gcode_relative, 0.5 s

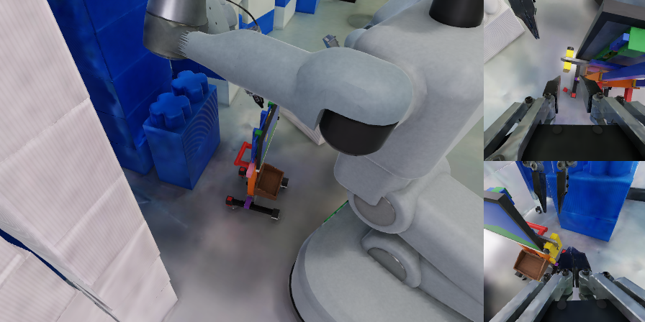R 410 -119 349, 38 72 -58, 84 -53 -11, 2. L 431 -34 364, -37 -25 -90, -66 75 6, 26. Camera -143 566 1000, 50 -44 -75, -66 -75 0

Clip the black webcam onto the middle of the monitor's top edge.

T1 G91 G1 X33.8 Y18.3 Z-15.6 A-0.1 B-0.2 C0.1 S3.0
T2 G91 G1 X7.8 Y19.1 Z10.7 A4.8 B-0.1 C12.3 S27.4
